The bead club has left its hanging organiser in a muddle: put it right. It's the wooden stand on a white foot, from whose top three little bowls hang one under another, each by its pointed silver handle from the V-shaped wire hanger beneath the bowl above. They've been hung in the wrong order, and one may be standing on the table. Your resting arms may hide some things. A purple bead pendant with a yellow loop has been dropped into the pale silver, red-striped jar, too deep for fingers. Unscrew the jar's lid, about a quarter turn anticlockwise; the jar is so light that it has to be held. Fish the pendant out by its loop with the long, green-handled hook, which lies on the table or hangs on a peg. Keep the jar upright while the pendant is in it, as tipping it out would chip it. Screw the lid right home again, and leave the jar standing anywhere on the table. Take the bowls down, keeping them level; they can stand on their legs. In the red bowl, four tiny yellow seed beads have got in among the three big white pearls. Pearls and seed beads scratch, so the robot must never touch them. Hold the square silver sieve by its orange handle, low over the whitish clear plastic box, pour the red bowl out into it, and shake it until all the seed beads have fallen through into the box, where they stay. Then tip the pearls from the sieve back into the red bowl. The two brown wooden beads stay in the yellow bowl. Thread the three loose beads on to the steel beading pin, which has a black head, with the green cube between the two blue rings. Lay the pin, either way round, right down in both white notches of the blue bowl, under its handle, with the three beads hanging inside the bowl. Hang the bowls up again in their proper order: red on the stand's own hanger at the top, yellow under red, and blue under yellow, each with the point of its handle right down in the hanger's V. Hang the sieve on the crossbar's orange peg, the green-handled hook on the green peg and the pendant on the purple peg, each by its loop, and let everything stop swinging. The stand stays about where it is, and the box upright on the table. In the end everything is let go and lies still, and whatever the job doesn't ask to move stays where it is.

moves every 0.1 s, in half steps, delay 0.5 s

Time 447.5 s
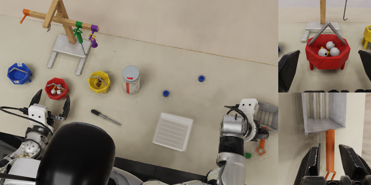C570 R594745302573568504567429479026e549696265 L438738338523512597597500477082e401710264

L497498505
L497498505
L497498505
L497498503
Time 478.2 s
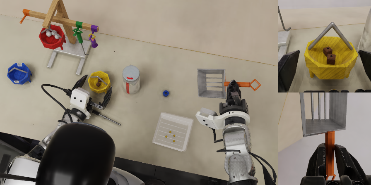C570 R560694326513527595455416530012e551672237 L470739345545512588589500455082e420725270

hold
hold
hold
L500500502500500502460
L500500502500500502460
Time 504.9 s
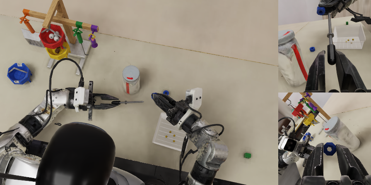C570 R507713323428507569552572546017e531721256 L486727323600501496496518402010e416717289

R495500497
hold
hold
hold
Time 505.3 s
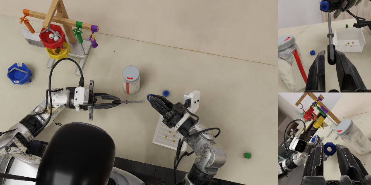C570 R507712322428506569552572547017e530722256 L486726323600499495496518402010e416717289

hold
hold
hold
R495506497500502502490
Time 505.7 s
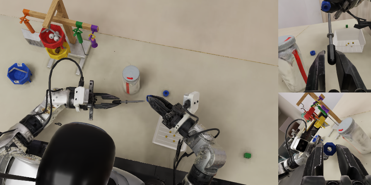C570 R507712322428506569550572547017e529723255 L486725323600499495496518402011e416717289

R490512492503502503490
R492510494
R498506499
R497506503
R490508502
R486512503
R486512503
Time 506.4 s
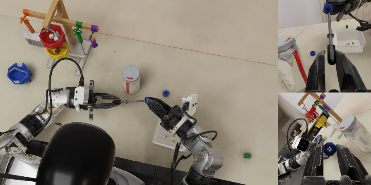C570 R505713321428503569548574547017e528724254 L486725323600499495496518402011e416717289

R481516505
R472518505
R480514503
R490508502
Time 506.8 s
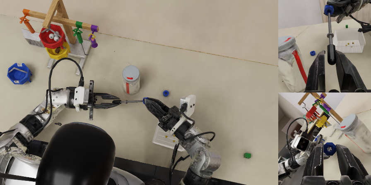C570 R504714321428502569548573548017e527724253 L486725323600499495496518402011e416717289

R499504502
hold
hold
R500502502500502498514
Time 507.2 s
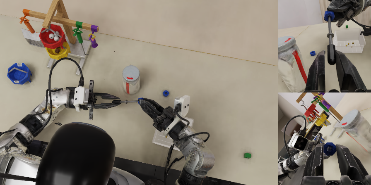C570 R500716321428503569549573548017e524725252 L486725323600499495495519402011e416717289

R500502500500502498513
R500500500500500498511
hold
hold
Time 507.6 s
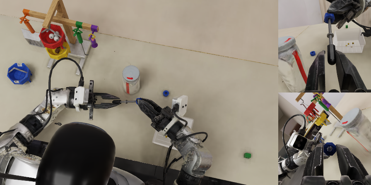C570 R500717322428503569549573548017e524725252 L486725323600499495496519402011e416717289

hold
hold
hold
hold
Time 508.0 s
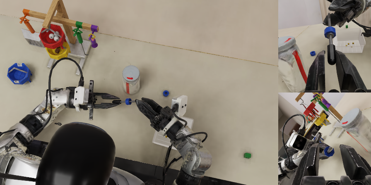C570 R500717322428504569550573548029e524725252 L486725323600499495496519402011e416717289

R534488494500502498500
R567474486497504497500
R602490461490512482500
R618514441482520467500
R627536429477526456500
R626536427479528454500e546440407
R633540429480530449500e533438412
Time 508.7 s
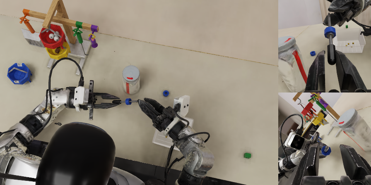C570 R505716321430507571553571545029e527723250 L486725323600499495496519402011e416717289

R638538432481530447500
R643536435481532447505
R648538432479534445505
R650538429478534443500
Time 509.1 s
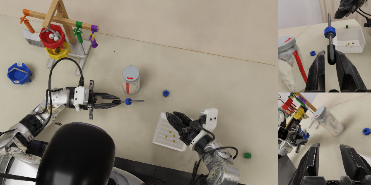C570 R526722309444533576573563527029e537716240 L486725323600499495496519402011e416717289

R651538427478532442500
R653538425475532440500
R654538422475532440500
R606524444482522459500
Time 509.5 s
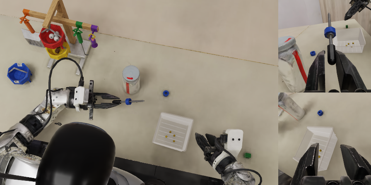C570 R549730297471557577592540505033e540707228 L486725323600499495496519402011e416717289

R558510466491512478500
R521500485496504491500
R514496489497502495500
R512498489
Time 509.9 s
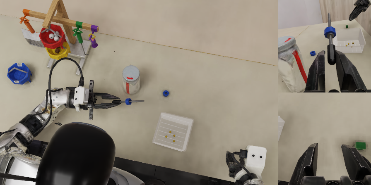C570 R572737285505571570598509485033e539703223 L486725323600499495496519402011e416717289

R512496489
R510496491
R507496496
R504496499
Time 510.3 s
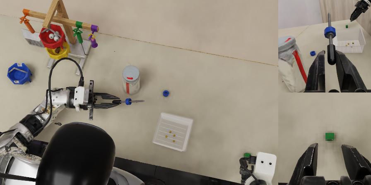C570 R578739282513573567598500481033e539703223 L486725323600499495496519402011e416717289

hold
hold
hold
hold
